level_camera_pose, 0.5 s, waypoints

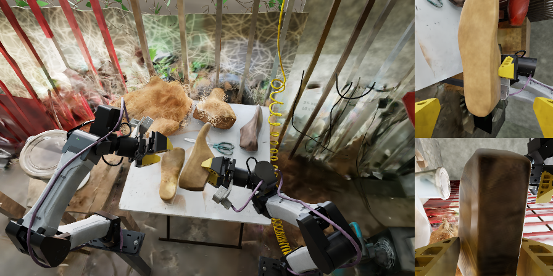R -9 785 421, -98 -9 20, 9 -100 -2, 50. L -133 719 439, 86 50 10, 51 -85 -12, 92. Camera 1028, 0 82 57, 100 0 0
R498696355402491520509400498050 L467680360586550510551415488092

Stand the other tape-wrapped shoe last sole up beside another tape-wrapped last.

R498696355403491521509400498008 L472682366592538508538408492093
